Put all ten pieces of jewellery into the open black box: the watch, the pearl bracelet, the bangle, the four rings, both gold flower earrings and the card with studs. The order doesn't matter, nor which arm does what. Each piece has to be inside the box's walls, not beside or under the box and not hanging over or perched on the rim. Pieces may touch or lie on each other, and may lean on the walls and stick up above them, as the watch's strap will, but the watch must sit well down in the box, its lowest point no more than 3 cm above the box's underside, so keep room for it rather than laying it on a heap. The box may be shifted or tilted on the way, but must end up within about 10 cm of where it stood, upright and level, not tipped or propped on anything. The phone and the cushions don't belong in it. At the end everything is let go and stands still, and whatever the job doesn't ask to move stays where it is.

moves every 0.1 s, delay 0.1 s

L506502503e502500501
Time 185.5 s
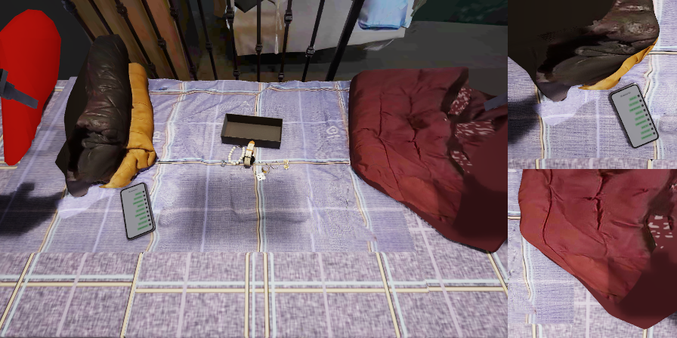C563 R615563313500596528600500502084e625557241 L390563315501596527600499500084e381558243

R502499501 L523506510500502499500e507500504
R502499501 L545512518500504498500e513499508
L566518523500505498500e518498511
L582524522500506498500e523496513
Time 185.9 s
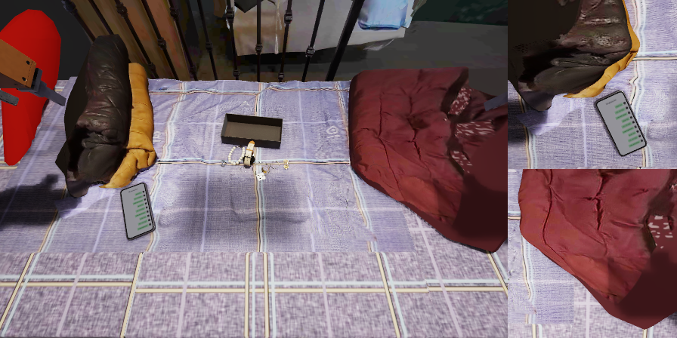C563 R615563313500596528600500502084e625557241 L406568322503596527600498496084e386558246

L597529519500507498500e528495515
L605532512500507499500e531493517
L607534503500506499500e534492517
L603535495501506500500e534491515
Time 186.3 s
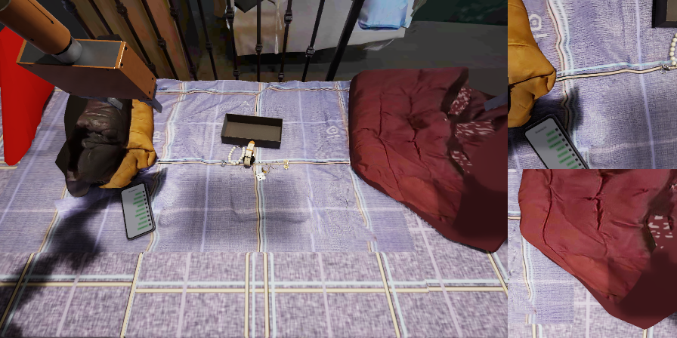C563 R615563313500596528600500502084e625557241 L449583327507596526599497487084e397555253

L594536489502506501500e533490514
L582534486502505501500e531490512
L568529486503503500500e528491509
L552524487503503500500e523492506
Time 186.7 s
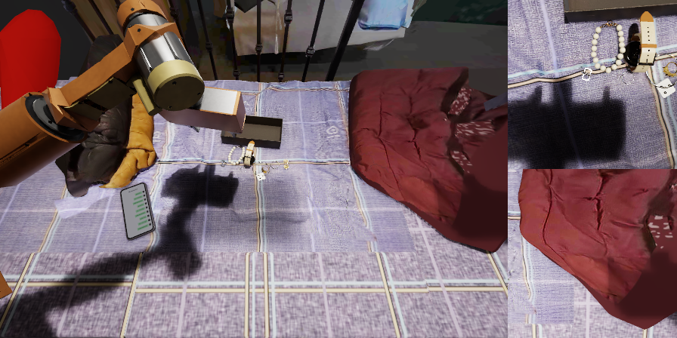C563 R615563313500596528600500502084e625557241 L484598322506595529598500480084e410551258

L538519490502502500500e517494504
L522510494e511496503
L509502498e504499501
L504498500
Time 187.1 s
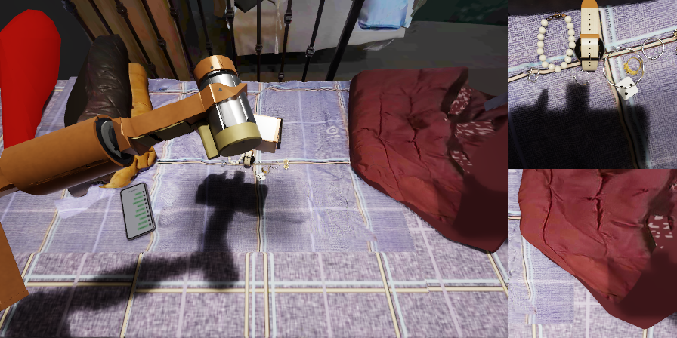C563 R615563313500596528600500502084e625557241 L495604318507595530598500478084e416549259

L502498500
L502498499
L502499499
L503499500
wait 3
L502511504e501500500
L503537514e504499501
L501554521e507498501
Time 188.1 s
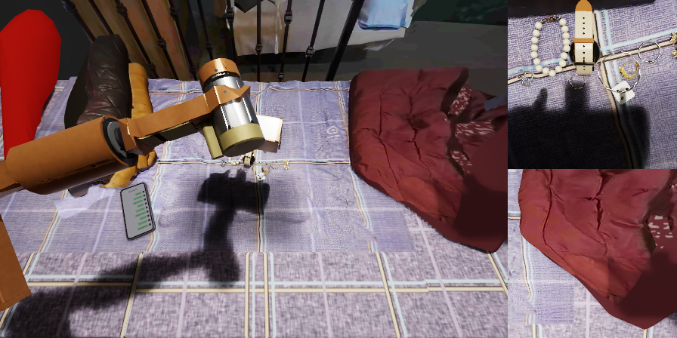C563 R615563313500596528600500502084e625557241 L497610322508595531598499479084e417549259

L498544518e506498501
L498519508e503499501
L500503502
hold
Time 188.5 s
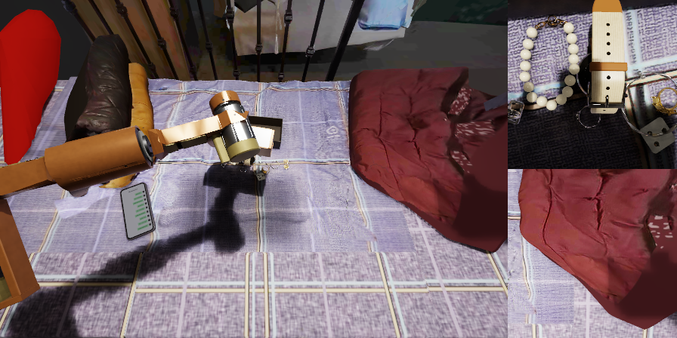C563 R615563313500596528600500502084e625557241 L494622326506595530598500480084e418549260

hold
hold
L502505501501500500460
L504511502501500500460
L503509501500500500476
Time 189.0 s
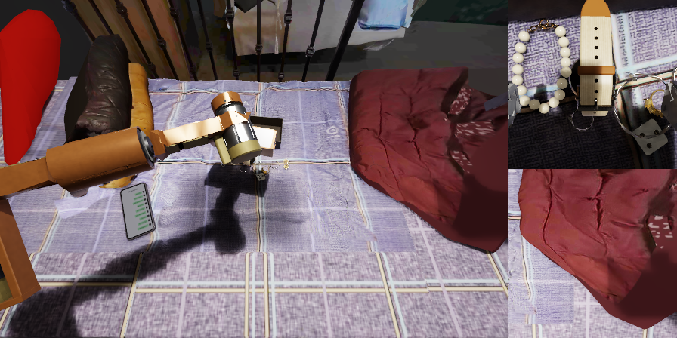C563 R615563313500596528600500502084e625557241 L496624327507595531598499479048e419548260

L503509501500499500492
L504512502
L504509502
L501503501500500500469e501497505
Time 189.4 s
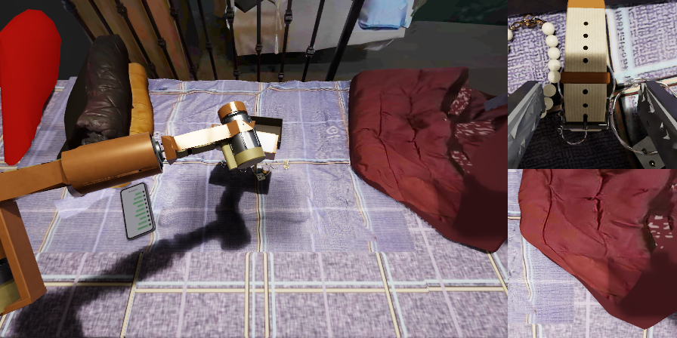C563 R615563313500596528600500502084e625557241 L497628327507595531598500479041e421548259

L500500500500500500469e499497505
L500500500500500500488
L499500501500500500494
L500500500500500500495
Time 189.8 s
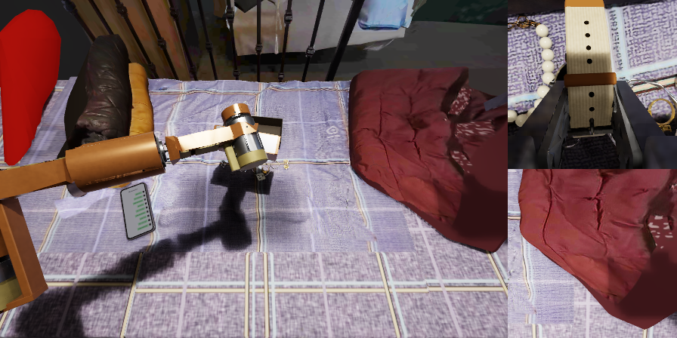C563 R615563313500596528600500502084e625557241 L498628327507595531598500479015e421547260

L500500500500500500495
L500493499500500500505
L500487498
L501477499501508500500
L501468501502516500500
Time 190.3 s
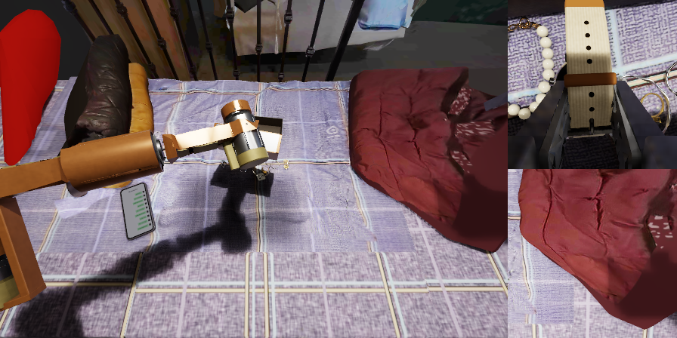C563 R615563313500596528600500502084e625557241 L499622326509595531596500474015e419547262

L502465506502518500500
L503464511502519500500
L505464518502519499500
L506466522502518499500
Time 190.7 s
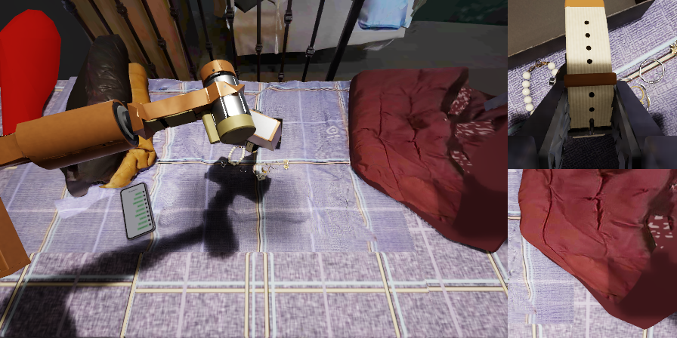C563 R615563313500596528600500502084e625557241 L500607330518594530585501447015e413544269

L507469526502518500500
L509470529502519500500
L508474529502519499500
L507478528503518499500
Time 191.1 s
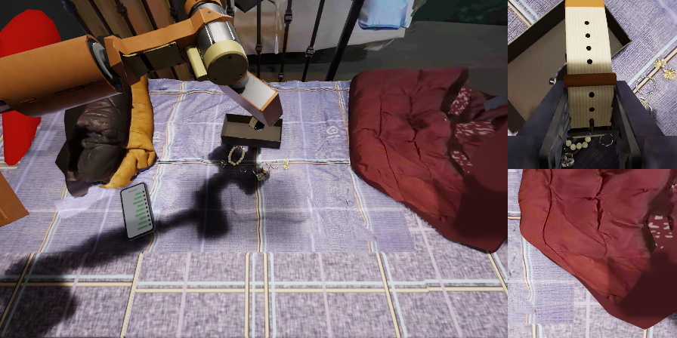C563 R615563313500596528600500502084e625557241 L504595341527593526566502425015e412536278

L504488515502509500500
L501495505
hold
hold
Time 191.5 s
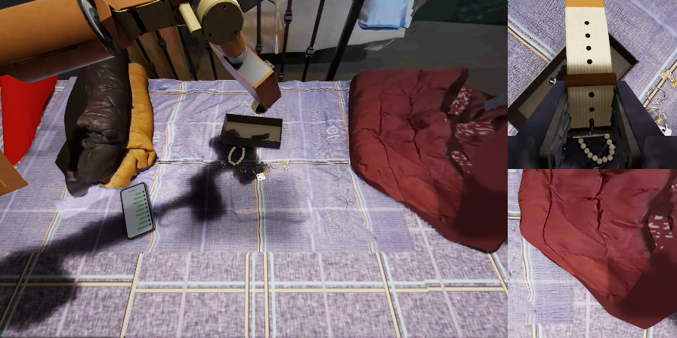C563 R615563313500596528600500502084e625557241 L505591346529592526560504420015e412532282

hold
L501505501499502500500e502500500
L504518503499504500500e506501498
L508533505499507499500e512502495
L507545506499509499500e517502494
L506550506500510500500e520502492
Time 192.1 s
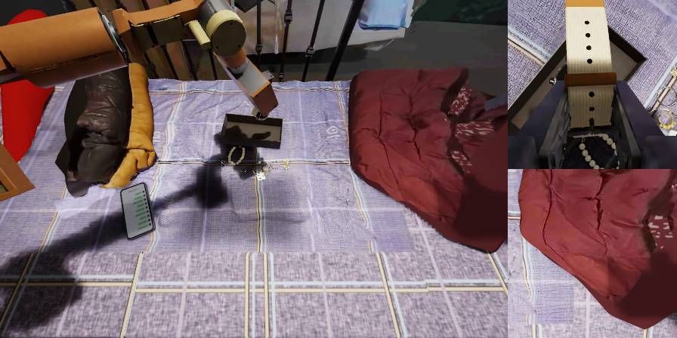C563 R615563313500596528600500502084e625557241 L506604349532592522551502414015e416533281

L502550506501509500500e521501492
L499544505502507499500e518501492
L496534505502505500500e514501493
L496521502501503500500e510500496
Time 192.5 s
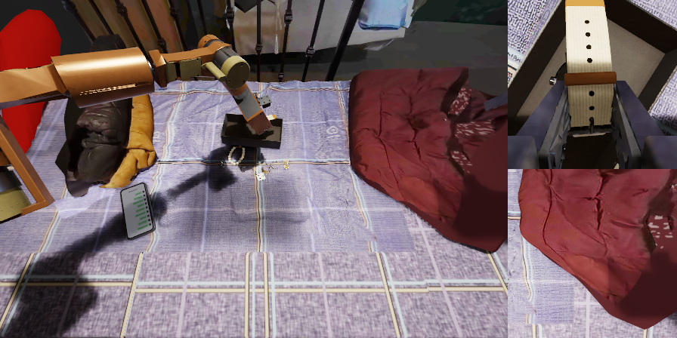C563 R615563313500596528600500502084e625557241 L505623351534592520541505409015e423533278

L499507500e503500498
hold
hold
hold
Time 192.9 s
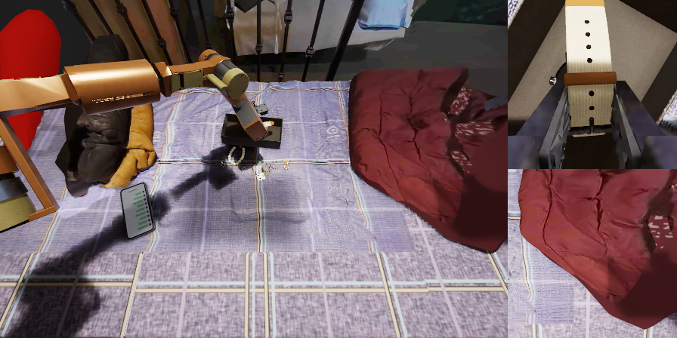C563 R615563313500596528600500502084e625557241 L505626350534592520540505409015e424534277

hold
L500500500500500500514
L500499500500500500514
L497491498500500500505
L494484495
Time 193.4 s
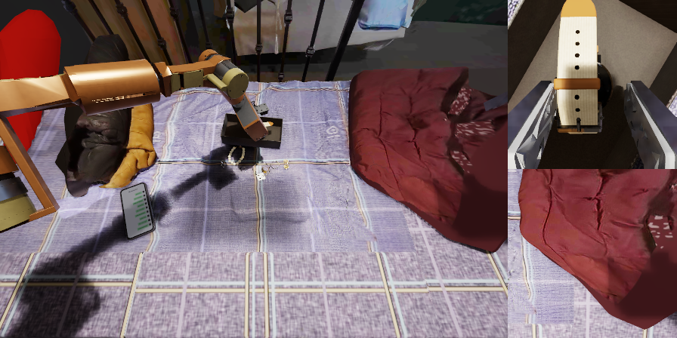C563 R615563313500596528600500502084e625557241 L506624349535592519540504408029e422534277

L491473489497494502500
L487464484493487505500
L490462476492485505537
L493461470492485505537
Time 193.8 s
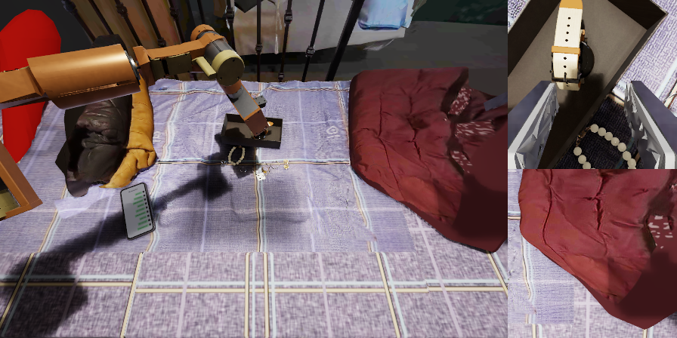C563 R615563313500596528600500502084e625557241 L500611343526595516554499416048e416535278

L497462465492486505518
L499464462492486505500
L501470463492485505500
L503475465493486505500
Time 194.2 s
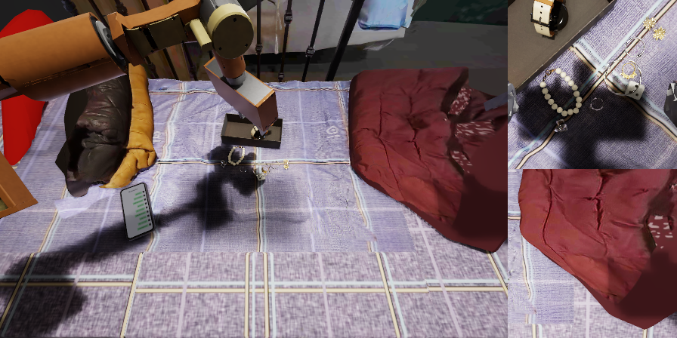C563 R615563313500596528600500502084e625557241 L500595327516598509572495431066e416536278

L502486480496492502500
L502496495
hold
hold
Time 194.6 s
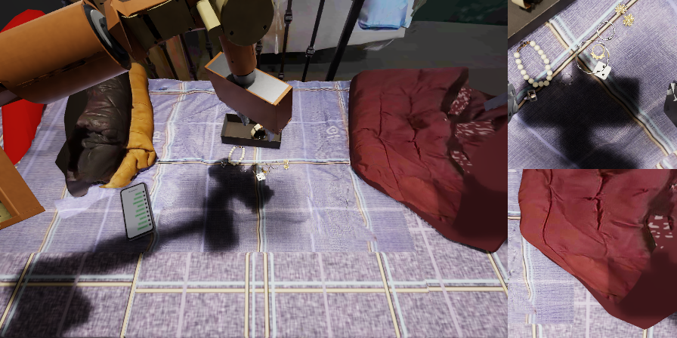C563 R615563313500596528600500502084e625557241 L503591321515599507576493436066e419536277

hold
L502506500e503500499
L508523499499501500500e508501497
L513543497498501501500e514501493
L513557496497500501500e519502489
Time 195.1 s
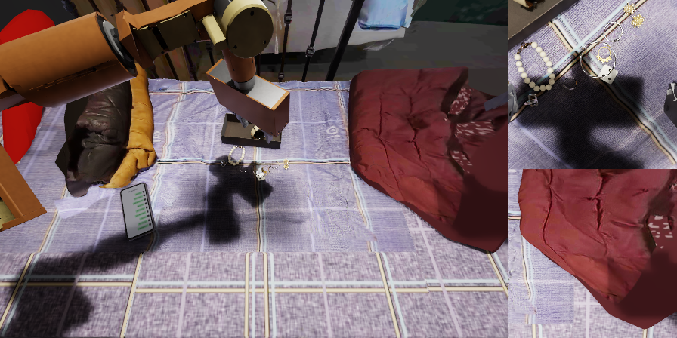C563 R615563313500596528600500502084e625557241 L504601323514599506577493436066e421536275

L512563496e521503487
L506564496e521503486
L501557497501500501500e519502487
L498545498502500502500e516501489
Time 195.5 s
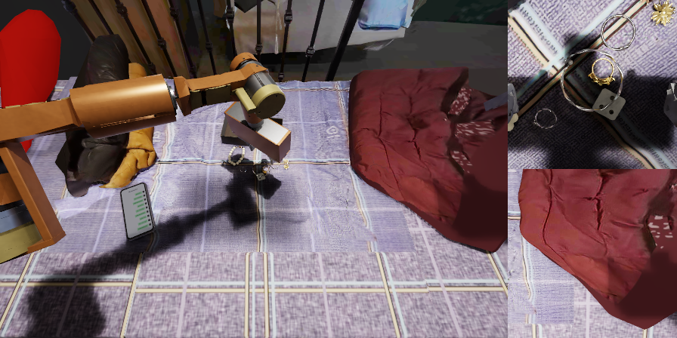C563 R615563313500596528600500502084e625557241 L506627322513599505577493436066e429537271

L498526498e511500493
L500509499e504500497
hold
hold
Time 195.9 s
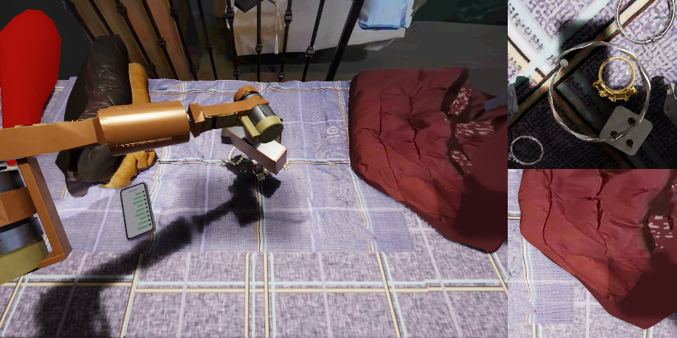C563 R615563313500596528600500502084e625557241 L506634321512599506577495436066e432538268

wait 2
L500501500
L501501499
L502501499
L502502499
L501502499
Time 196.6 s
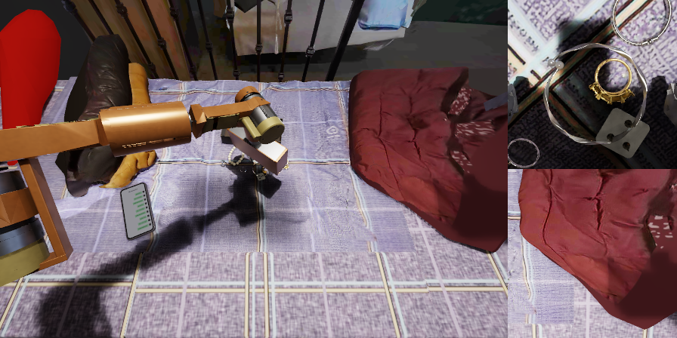C563 R615563313500596528600500502084e625557241 L506635320512599506577495436066e433538268

L501502500
L500502500
Le497497505
L500501500e497497506
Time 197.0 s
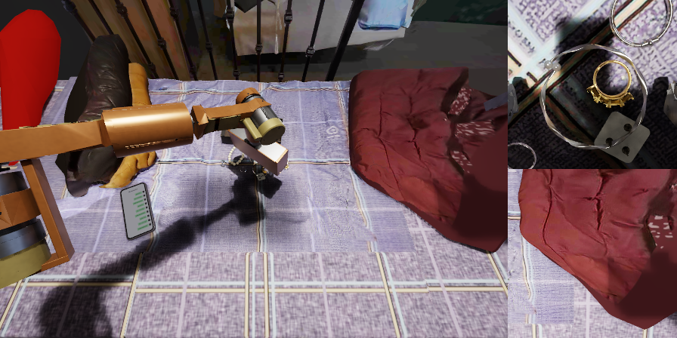C563 R615563313500596528600500502084e625557241 L507636320512599505576494436066e433537268

L499502501
hold
L500502500
L500502500
